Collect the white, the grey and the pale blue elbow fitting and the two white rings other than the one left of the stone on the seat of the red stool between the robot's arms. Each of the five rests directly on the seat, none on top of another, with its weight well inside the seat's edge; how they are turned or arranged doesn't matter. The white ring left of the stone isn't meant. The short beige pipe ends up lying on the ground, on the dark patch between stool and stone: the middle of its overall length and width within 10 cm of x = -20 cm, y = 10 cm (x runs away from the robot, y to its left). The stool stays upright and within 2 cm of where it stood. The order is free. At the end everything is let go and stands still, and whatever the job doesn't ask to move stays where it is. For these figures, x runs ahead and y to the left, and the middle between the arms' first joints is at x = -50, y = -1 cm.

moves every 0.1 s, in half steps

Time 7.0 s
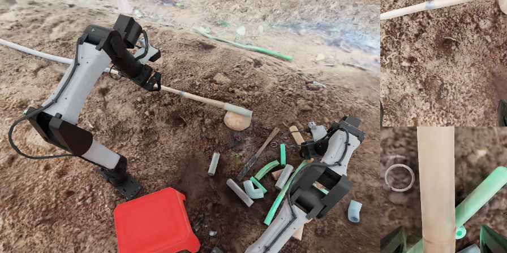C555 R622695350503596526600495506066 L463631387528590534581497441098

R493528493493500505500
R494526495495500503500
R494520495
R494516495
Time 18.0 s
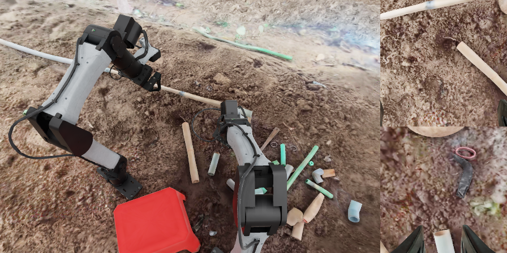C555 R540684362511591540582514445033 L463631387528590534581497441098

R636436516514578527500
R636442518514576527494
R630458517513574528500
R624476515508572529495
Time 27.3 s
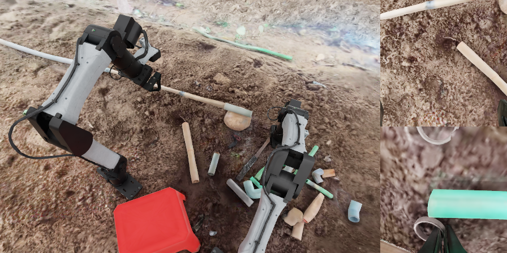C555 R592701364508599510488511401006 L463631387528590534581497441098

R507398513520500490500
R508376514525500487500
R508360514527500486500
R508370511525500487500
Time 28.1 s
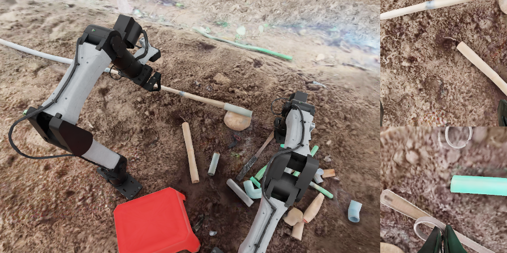C555 R593688366512597519489520403006 L463631387528590534581497441098

R502486499
R503484500
R503484500
R503484500
R503482500
R503482500
R503482500
R503482500
R503482500
R503484500
R503484500
R503484500
R490462490
R479440481
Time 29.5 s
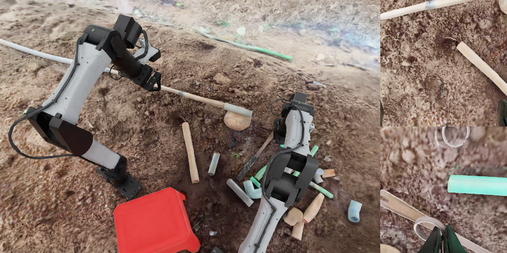C555 R592690364511598517489518402006 L463631387528590534581497441098

R453406458505494497500
R432364443511490495500
R409352425517480493500
R394366414517470493500
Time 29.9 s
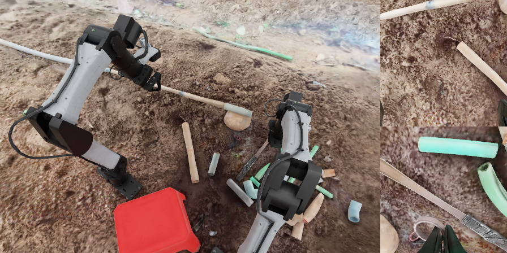C555 R579677353510598518495518402006 L463631387528590534581497441098

R384396403517462496500
R382416400515458497500
R382426397512456496500
R382426400512454496500
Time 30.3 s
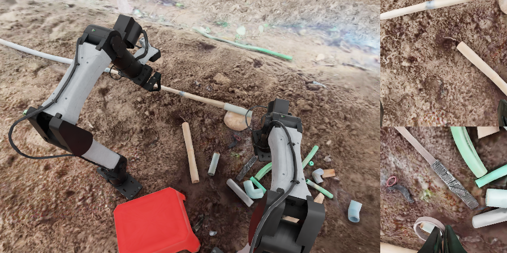C555 R559666336505597523515522404006 L463631387528590534581497441098

R380430397512454496500
R380436394510456497500
R380442391508456497500
R383446392506458498500
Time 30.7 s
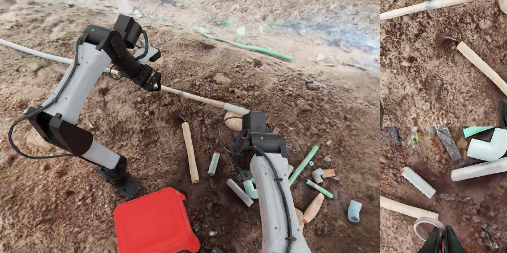C555 R537658318499597525540524411006 L463631387528590534581497441098

R385454391505460497500
R388458391502464496500
R392464390501466494500
R396468395501470494500
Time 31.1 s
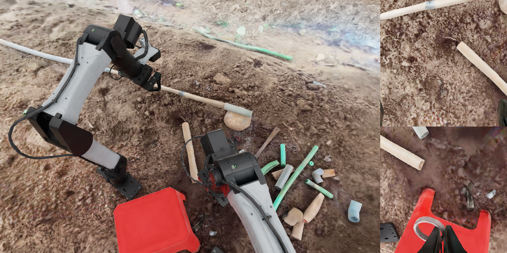C555 R514653299493598520564520426006 L463631387528590534581497441098

R397468397501474494500
R399466400501476494500
R396466407503480498500
R396474412500482497500
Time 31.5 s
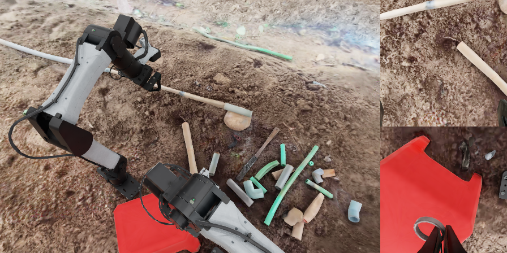C555 R494650279493599513582513444006 L463631387528590534581497441098

R416504430500490497500
R435528451502496499500
R469536478506504501500
R494540492506506498500
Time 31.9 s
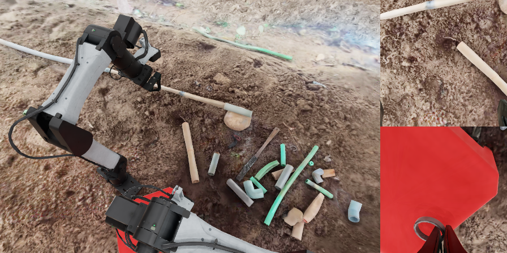C555 R482655270494599510586510449006 L463631387528590534581497441098

R510532503506508498500
R509524506507506500500
R510510507508504501500
R510500507507502503500
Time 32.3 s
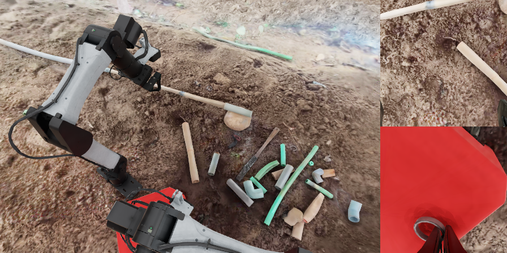C555 R482660269496599509585509448006 L463631387528590534581497441098

R510494507507502503500
R510494507507502503500
R510494507507502503500
R510494507507502503500
R510494507507502503500
R510494507507502503500
R509494506506502501500
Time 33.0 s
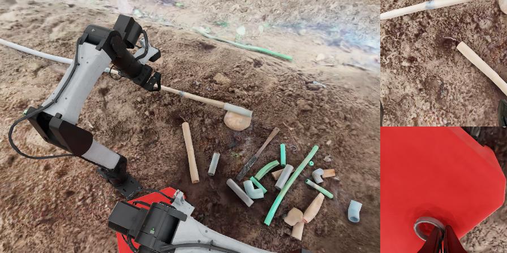C555 R483660269495599511585510448006 L463631387528590534581497441098

R506494505
R503494505
R502496503
R503496500
R503496500
R503496500
R503496500
R503496500
R503496500
R503496500
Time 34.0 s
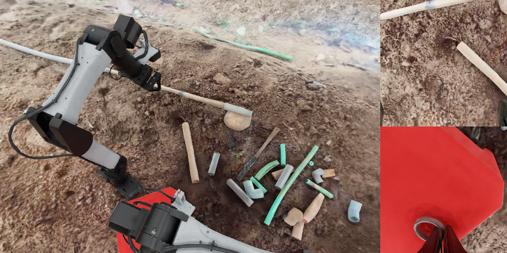C555 R483660270495599512584511447006 L463631387528590534581497441098

R503496500
hold
hold
hold
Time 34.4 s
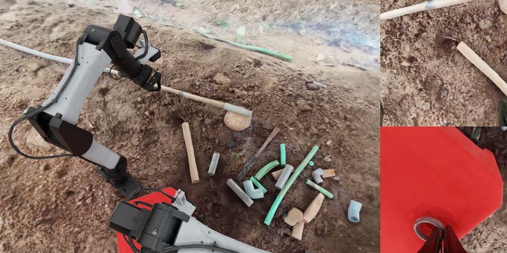C555 R483660270494599512584511447006 L463631387528590534581497441098

R501498502500500500514
R500498500501500502512
R498498501501498502506
hold
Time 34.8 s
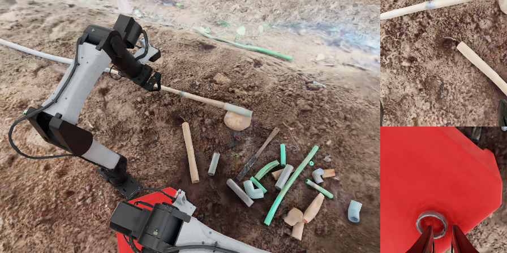C555 R483659270494599513584512447018 L463631387528590534581497441098

hold
hold
R508484497506498508500
R513466493510500517500
R537436500517500530500
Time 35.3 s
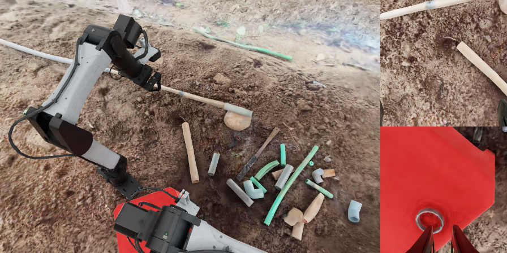C555 R485656270488598516583519448018 L463631387528590534581497441098

R555420508521498536500
R588446540519494516506
R612480570514490492506
R618508586509482474508
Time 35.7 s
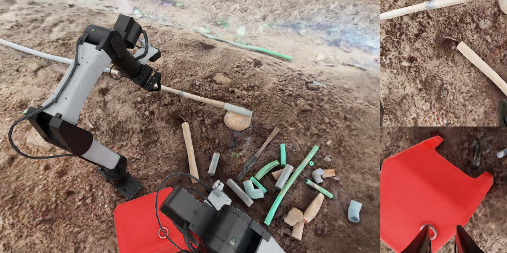C555 R502647279480594528576533444025 L463631387528590534581497441098

R614516583503472470505
R613518582502464472507
R610520581500460473505
R606522586501456474505
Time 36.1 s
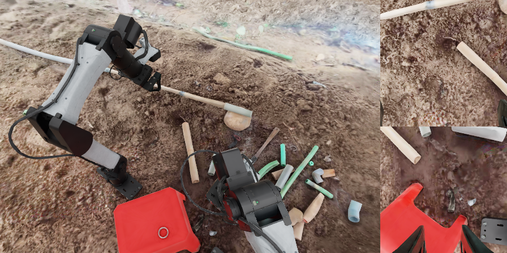C555 R524649294495595531580522445033 L463631387528590534581497441098

R604522590501456477500
R605524592500458480500
R607522595502462482500
R608518600506466484505
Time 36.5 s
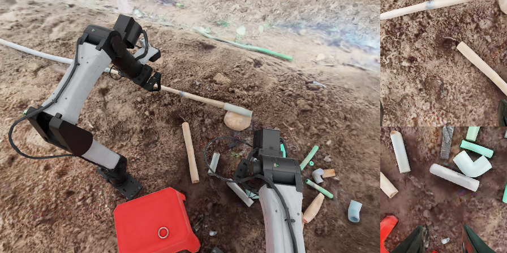C555 R545655309504596529587511452036 L463631387528590534581497441098

R610512603508468484505
R612514605507470485500
R613516606508472487500
R619520604506474488500
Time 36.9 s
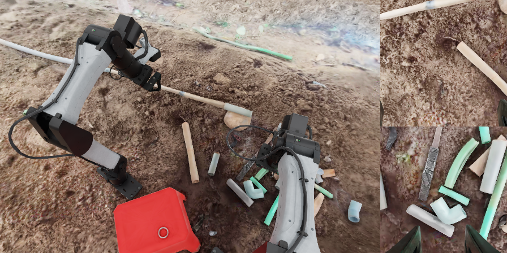C555 R566659325510594531591504459040 L463631387528590534581497441098

R625522602507478490500
R623524604507478490500
R620526606507478490500
R618528607509478491500
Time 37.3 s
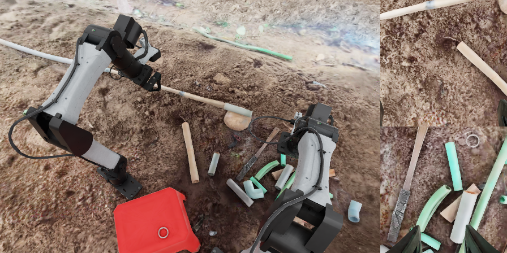C555 R585664338514593533593499464040 L463631387528590534581497441098

R620530609509480491500
R620540606507480493500
R616548604505480494500
R587572580498484501500
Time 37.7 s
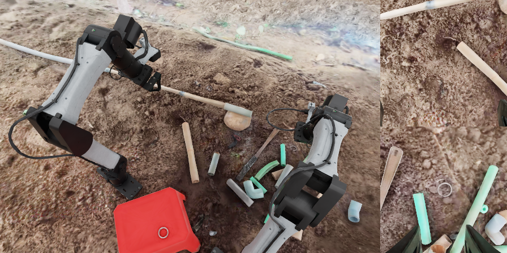C555 R609672356518592535595493470040 L463631387528590534581497442098

R562592559495486506500
R523584543494486509500
R500568534494488509500
R491536526500490507500
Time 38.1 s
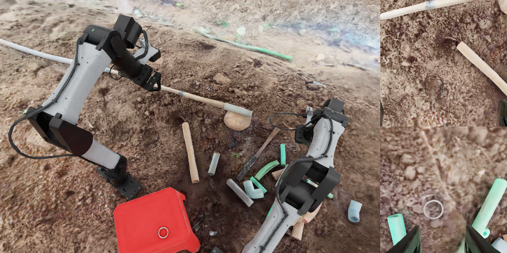C555 R614686360514595529596494474040 L463631387528590534581497442098

R494514522505492504500
R494506519505492504500
R494506519505494504500
R496506518506494505500
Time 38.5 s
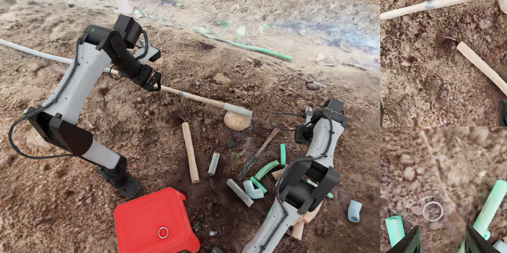C555 R614686361514595529597494475040 L463631387528590534581497442098

R494506516506494505500
R493506517506494505500
R493506517505494504500
R494506516505494504500
R494506516505494504500
R494506516505494504500
R494506516506494505500
R494506516506494505500
R494506516505496504500
R496506515505496504500
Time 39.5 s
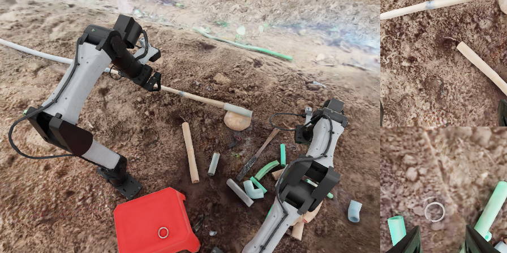C555 R614686361513595529597494475040 L463631387528590534581497442098

R498506514505496504500
R498506514502496503500
R498506514
R497508512
R495512511
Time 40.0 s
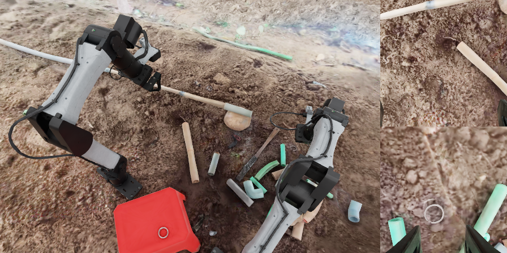C555 R614685362513594530597494476040 L463631387528590534581497442098

R494514509
R494514509
R493526510500496507500
R490538510499496508500
R489544508497496510500
R489546508496498508500
R489540508496498508500
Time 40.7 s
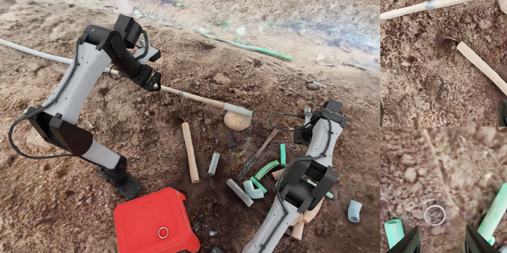C555 R614689361512595528597495476040 L463631387528590534581497442098

R489536508497498507500
R490528510499498506500
R490522510501498504500
R490520510501496504500
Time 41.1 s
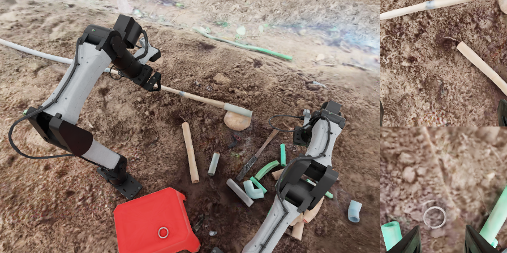C555 R614690361511595528597495476040 L463631387528590534581497442098

R489522508499496506500
R487522507499498506500
R487522507499498506500
R487522507499498506500
R487522507497498507500
R487522507499496506500
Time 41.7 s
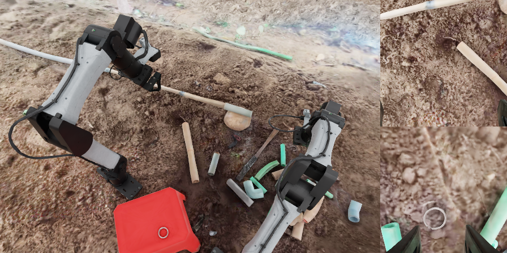C555 R614691362511596527597496476040 L463631387528590534581497442098

R490518507499498506500
R490512507
R490510507
R490512507
R490512507
R490512507
R492512506
R492512506
R492510506
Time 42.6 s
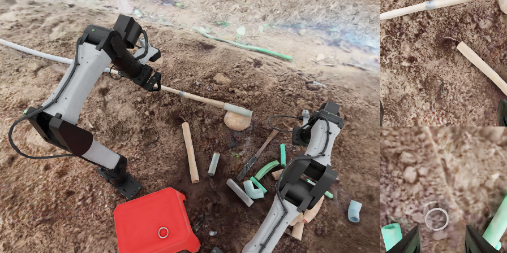C555 R613692362510596527597496476040 L463631387528590534581497442098

R493510505
R493510505
R493510505
R493510505
R493510505
R493510505
R493508505
R498504504
